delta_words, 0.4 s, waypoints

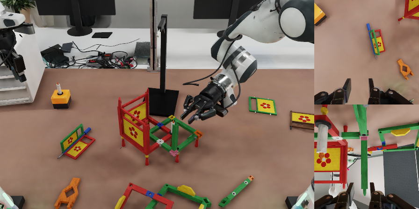R 114 621 770, -69 27 -67, 70 0 -72, 28. L -477 488 828, 16 99 -4, 76 -15 -63, 31. Camera 817, 0 59 81, 100 -1 0

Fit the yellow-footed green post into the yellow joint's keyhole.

R right 0 tipaway 0 close 1 L left 66 down 21 near 16 ccw 13 tipleft 3 open 5
